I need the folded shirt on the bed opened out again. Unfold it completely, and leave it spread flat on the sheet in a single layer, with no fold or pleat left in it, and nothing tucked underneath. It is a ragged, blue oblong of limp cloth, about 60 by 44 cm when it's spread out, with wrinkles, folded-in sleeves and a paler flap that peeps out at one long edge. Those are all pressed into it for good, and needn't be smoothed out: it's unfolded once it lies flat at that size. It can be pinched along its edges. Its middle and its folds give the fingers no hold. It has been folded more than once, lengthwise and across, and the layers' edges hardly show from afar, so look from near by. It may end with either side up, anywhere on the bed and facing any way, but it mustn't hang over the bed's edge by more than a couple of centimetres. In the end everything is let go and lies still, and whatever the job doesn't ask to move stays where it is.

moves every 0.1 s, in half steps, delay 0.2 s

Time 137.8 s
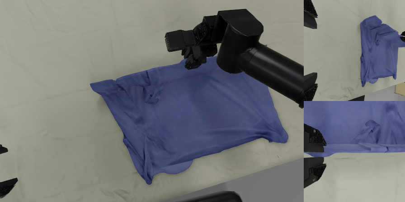C574 R529738351477597505477489597009e591649281 L404730266571562533543500409082e408659186

R498510508
R498510506500500500500
R498508506
R500508500
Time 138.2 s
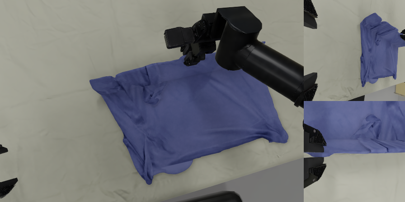C574 R529739353476597507477487597009e589649281 L404730266571562533543500409082e408659186

R501506496
R502506494
R502506494
R502506494
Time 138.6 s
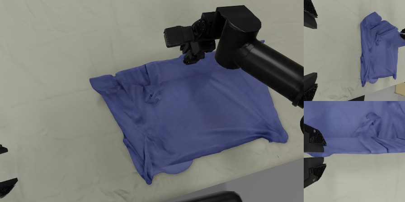C574 R529739354476597508478487597009e587649282 L404730266571562533543500409082e408659186

R502506494
R502506494
R502506494
R498512508502500499500
R496518522506500500500
R494528531512500503500
R492538537515500504500
R493548533517500505500
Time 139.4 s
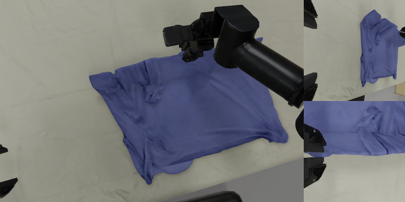C574 R527741360475596514478481596009e584650281 L404730266571562533543500409082e408659186

R495546526517500505500
R499534512512500503500
R501532504508500500500
R499534504508500500500
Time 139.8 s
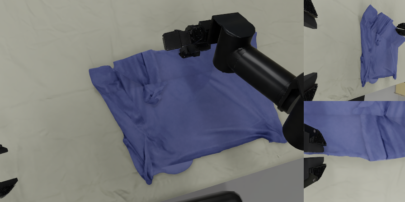C574 R526748366472593525478469592009e579653280 L404730266571562533543500409082e408659186

R499534502508500502500
R499526502506500502500
R500520500504500501500
R498518499506500502500
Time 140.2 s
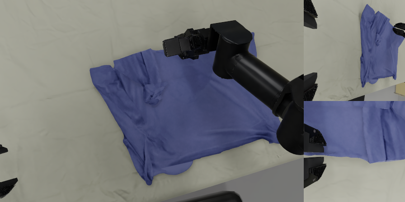C574 R526754368471590532479461590009e577656278 L404730266571562533543500409082e408659186

R498518499
R498518499504500501500
R498518499506500502500
R499514498
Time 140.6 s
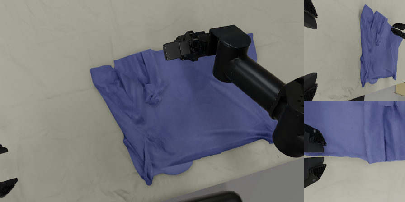C574 R526756369471589535480458589009e575657277 L404730266571562533543500409082e408659186

R497508497
R497506495
R499504496
R497504495
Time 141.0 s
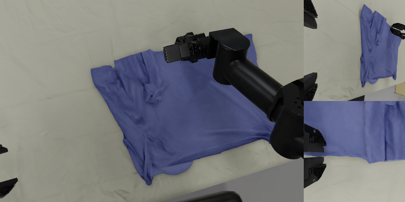C574 R526757370470588537480456588009e574658276 L404730266571562533543500409082e408659186

R497504495
R499504496
R499504496
R497504495
R497500495500498500525
R497496495500498500525
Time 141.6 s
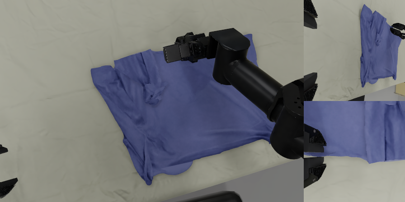C574 R526757370470588537480456588009e575658276 L404730266571562533543500409082e408659186

R503482490497502503536
R506464487495504505525
R521438477491508510518
R528418466489510516508
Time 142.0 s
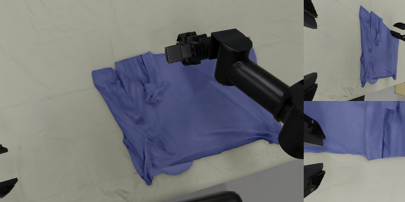C574 R529755368471589536482458589044e585658276 L404730266571562533543500409082e408659186

R544414466489508516505
R545418465490506514500
R558424470491508512500
R562428471492508512500
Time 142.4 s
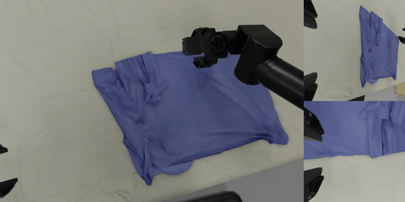C574 R539742361467589531491464593052e604654275 L404730266571562533543500409082e408659186

R569434473492508512500
R573438474493508511500
R567446481494506509505
R558454485496504507505e548484468
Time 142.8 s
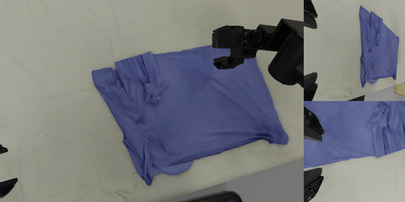C574 R554730355462588527501471596053e622648269 L404730266571562533543500409082e408659186

R549462486496504507500e539488469
R549464486496504507500
R546466490498504506500
R541472495499504504500
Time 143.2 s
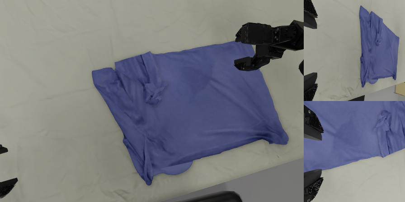C574 R567722351459588524506476597057e632644263 L404730266571562533543500409082e408659186

R529478493499502504500
R516482496
R513484499499500504500
R511484499
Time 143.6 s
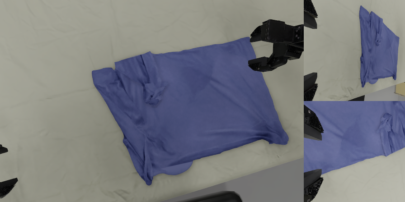C574 R576718349458588524509478597058e638640258 L404730266571562533543500409082e408659186

R516486502
R510488501499500502500
R506488500
R508488502
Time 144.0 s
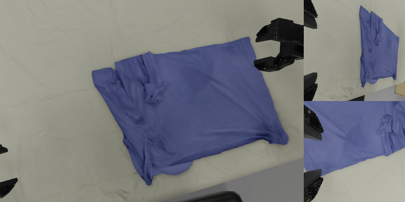C574 R579717348457587523510479597058e640638257 L404730266571562533543500409082e408659186

R510488501501502502500
R506488500
R501490502
R495492505
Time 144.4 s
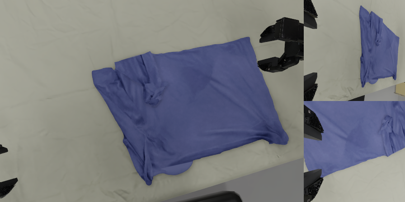C574 R582716347457587523511480597058e641637256 L404730266571562533543500409082e408659186

R495494505
R495494505
R495494505
R495494503
R498496501
hold
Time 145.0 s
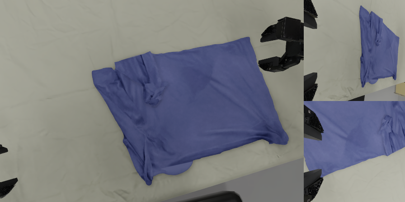C574 R582715347456587523511480597058e641637256 L404730266571562533543500409082e408659186

hold
hold
hold
hold
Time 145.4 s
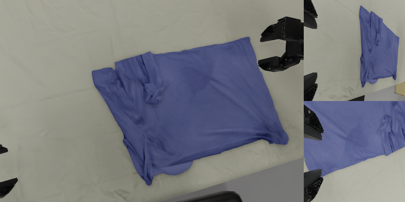C574 R582715347456587523511479597058e641637256 L404730266571562533543500409082e408659186

hold
hold
hold
hold
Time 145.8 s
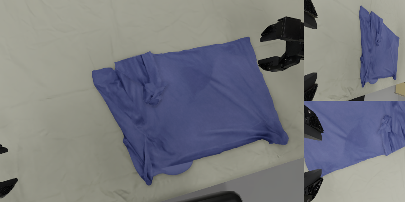C574 R582715347456587523511479597058e641637256 L404730266571562533543500409082e408659186

hold
hold
hold
hold
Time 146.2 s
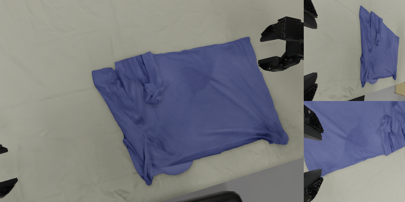C574 R582715347456587523511479597058e641637256 L404730266571562533543500409082e408659186

done
